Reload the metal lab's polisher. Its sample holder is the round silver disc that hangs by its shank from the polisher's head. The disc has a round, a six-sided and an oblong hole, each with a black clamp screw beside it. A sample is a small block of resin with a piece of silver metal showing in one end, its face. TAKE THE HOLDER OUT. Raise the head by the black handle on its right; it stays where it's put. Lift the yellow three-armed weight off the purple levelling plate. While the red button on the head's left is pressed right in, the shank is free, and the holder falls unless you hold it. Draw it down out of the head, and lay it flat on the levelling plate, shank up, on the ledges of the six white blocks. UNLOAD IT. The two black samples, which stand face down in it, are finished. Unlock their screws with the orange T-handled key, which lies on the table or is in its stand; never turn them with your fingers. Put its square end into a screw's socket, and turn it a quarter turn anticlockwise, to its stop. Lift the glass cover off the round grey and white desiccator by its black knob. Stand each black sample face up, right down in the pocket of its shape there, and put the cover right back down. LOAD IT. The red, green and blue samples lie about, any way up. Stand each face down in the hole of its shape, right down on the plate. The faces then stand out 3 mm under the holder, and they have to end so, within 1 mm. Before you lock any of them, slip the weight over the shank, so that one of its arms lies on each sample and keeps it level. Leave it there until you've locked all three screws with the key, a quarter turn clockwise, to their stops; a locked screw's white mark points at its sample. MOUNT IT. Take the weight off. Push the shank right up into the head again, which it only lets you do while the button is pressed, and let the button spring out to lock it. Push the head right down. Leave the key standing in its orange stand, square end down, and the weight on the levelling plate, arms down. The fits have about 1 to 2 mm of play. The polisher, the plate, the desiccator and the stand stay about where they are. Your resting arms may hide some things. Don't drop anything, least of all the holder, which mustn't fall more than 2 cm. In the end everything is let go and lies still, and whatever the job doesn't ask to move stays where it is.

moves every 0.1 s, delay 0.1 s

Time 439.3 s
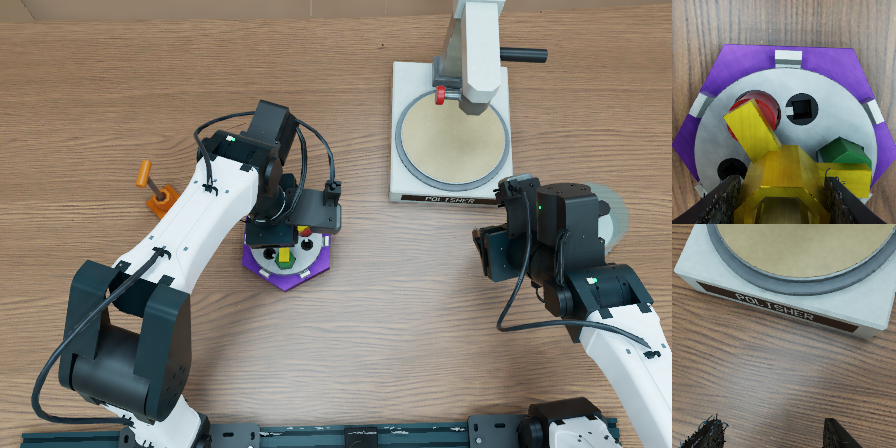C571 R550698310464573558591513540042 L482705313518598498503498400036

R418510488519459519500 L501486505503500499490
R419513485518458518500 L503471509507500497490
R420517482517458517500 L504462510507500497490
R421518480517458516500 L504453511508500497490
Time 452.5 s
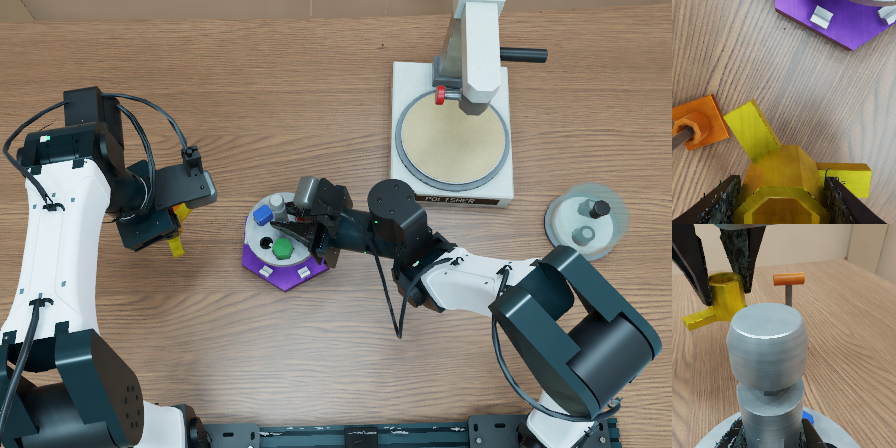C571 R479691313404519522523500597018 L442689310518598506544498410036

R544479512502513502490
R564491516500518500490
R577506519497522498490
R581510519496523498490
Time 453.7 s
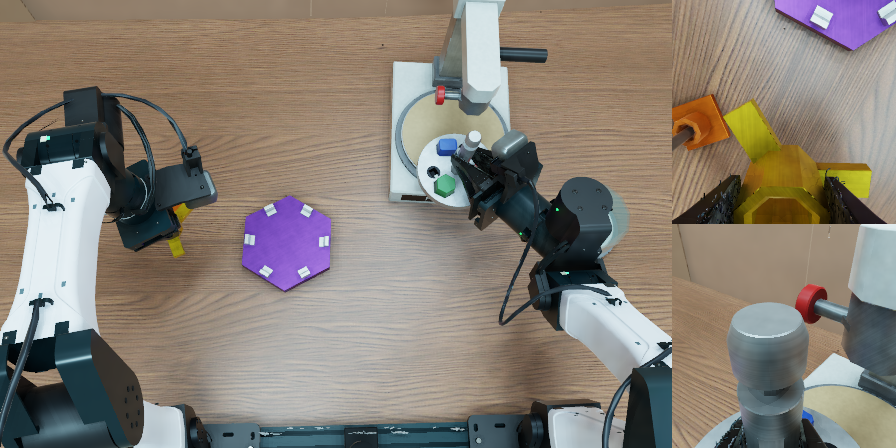C571 R549680335441516579580498560018 L442689310518598506544498410036

R546506548497533500490
R535505557498536501490
R524509550498532502490
R514515538498526502490
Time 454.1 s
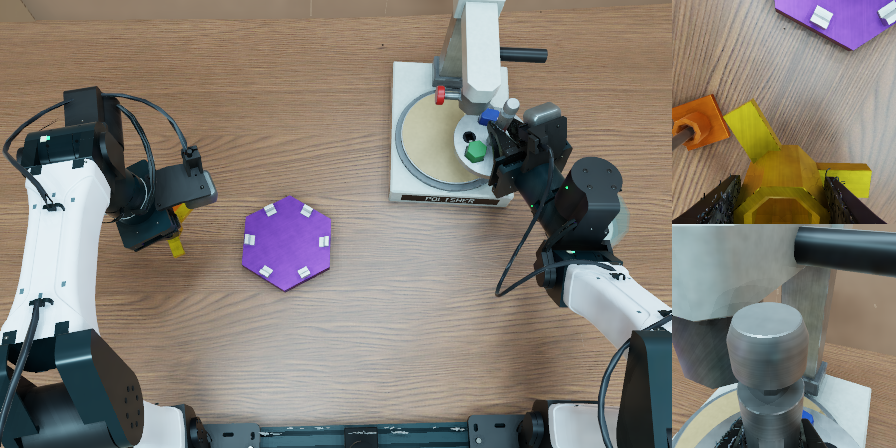C571 R558680350467516593594498534018 L442689310518598506544498410036

R511519522498518501490
R511519513498512500490
R510514507498508500490
R507509505498506500490
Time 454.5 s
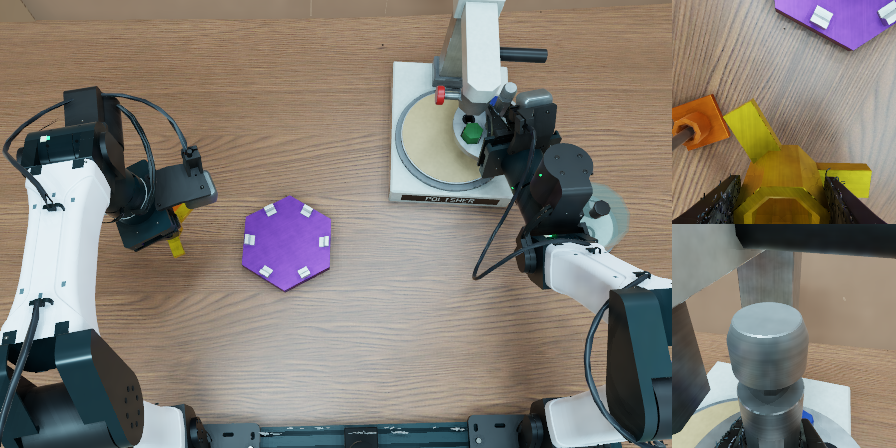C571 R560684354477517596597498524018 L442689310518598506544498410036

R505507504499504500490
R504507503499504500490
R503507503499503500490
R503508503498503500490
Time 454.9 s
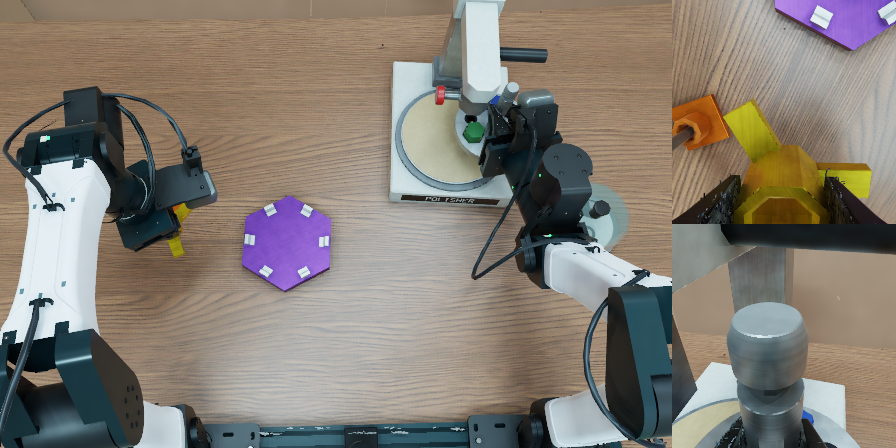C571 R560684355478517596597498522018 L442689310518598506544498410036

R503508503498503500490
R503508503498503500490
R503508503498503500490
R503508503499503500490
R503508503499503500490
R502507503
R501505502
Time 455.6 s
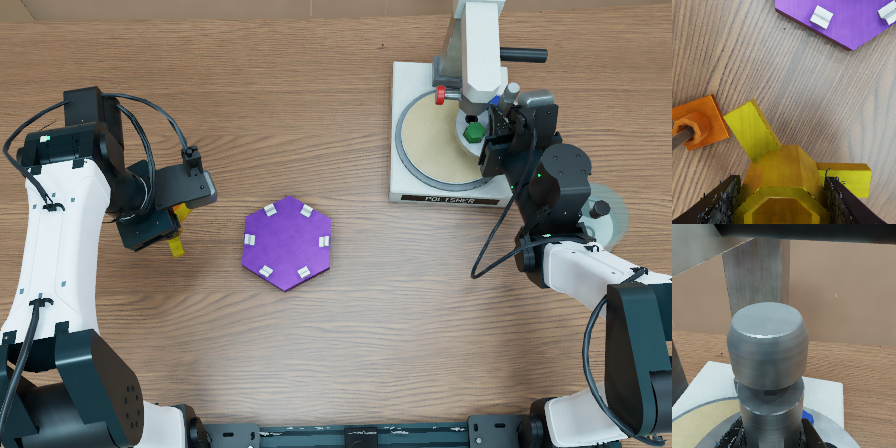C571 R561685355479517596598499521018 L442689310518598506544498410036

R501504502
R501504502
R501505502
R501504502
R501505502
R501504502
R501505502
R501505502
R501505502
R501505502
R501505502
R501504501
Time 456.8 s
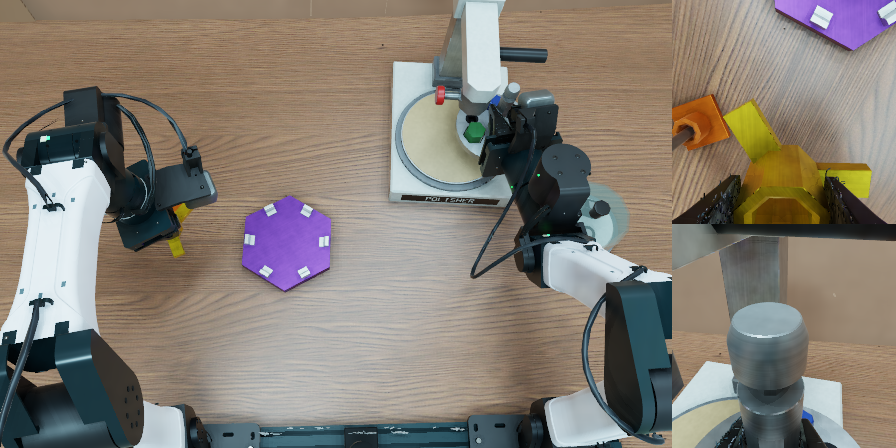C571 R561686355480518596598499521018 L442689310518598506544498410036

hold
hold
hold
hold
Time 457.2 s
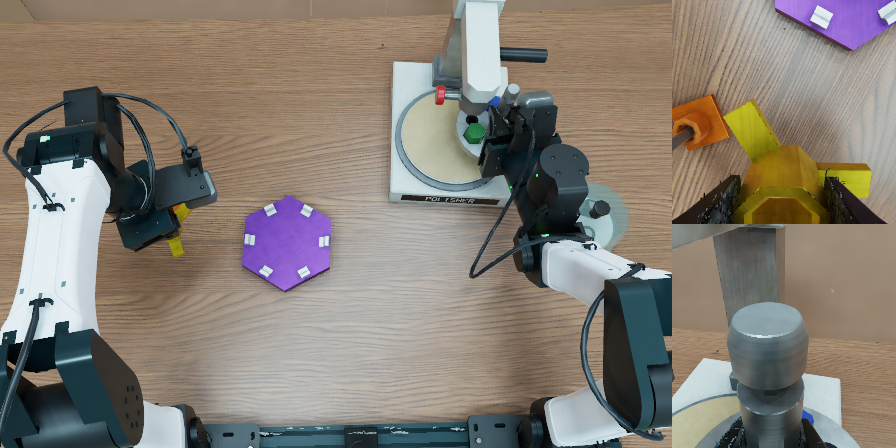C571 R561686355481518596598499520018 L442689310518598506544498410036

L508502501500503500490
L515504501500506500490
L533508501500513500490
L550511502500520500490
L564517501499525500490
L569522498497528500490
